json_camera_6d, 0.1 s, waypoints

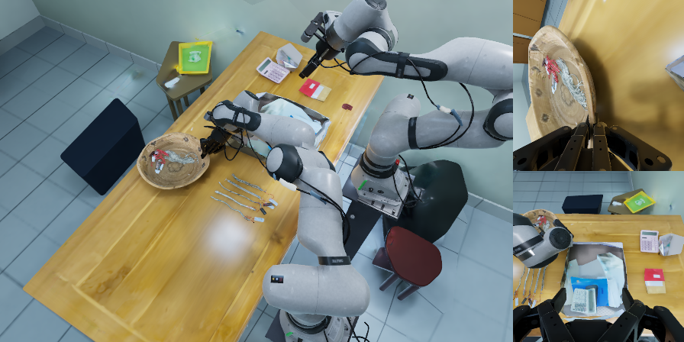R 178 -362 1221, -40 26 88, 51 -73 45, 89. L -225 -66 1477, -60 63 50, 70 12 70, 7. Camera 1229, -1 -55 -83
{"right": {"position": [0.178, -0.362, 1.221], "rotation": [-0.763, -0.627, -0.160, 0.509, -0.734, 0.450], "gripper": 0.089}, "left": {"position": [-0.225, -0.066, 1.477], "rotation": [-0.384, -0.767, 0.513, 0.704, 0.116, 0.700], "gripper": 0.007}}

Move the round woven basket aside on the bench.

{"right": {"position": [0.179, -0.362, 1.227], "rotation": [-0.763, -0.627, -0.160, 0.509, -0.734, 0.450], "gripper": 0.089}, "left": {"position": [-0.225, -0.066, 1.478], "rotation": [-0.386, -0.767, 0.513, 0.710, 0.109, 0.696], "gripper": 0.047}}
